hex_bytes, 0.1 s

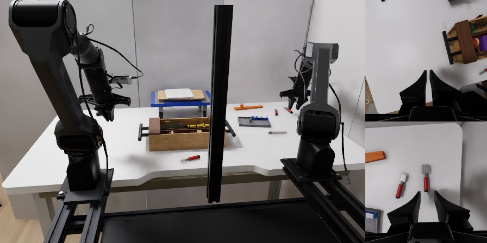R 511 440 1169, -4 97 25, 99 1 10, 30. L -239 345 822, 5 94 34, 99 0 -14, 7. Camera 475, 0 40 92, 100 0 0

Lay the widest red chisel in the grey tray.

7FE801828800800800AF8800800800800800800F09
